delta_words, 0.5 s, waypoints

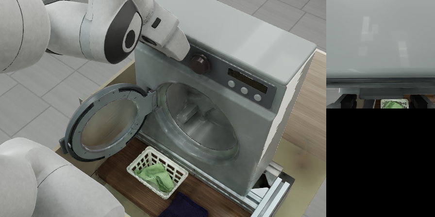R -19 610 691, 28 90 34, 78 -1 -63, 60. Camera 1041, 0 77 64, 100 0 0

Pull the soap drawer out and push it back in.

R left 6 up 1 near 5 tipaway 0 close 15
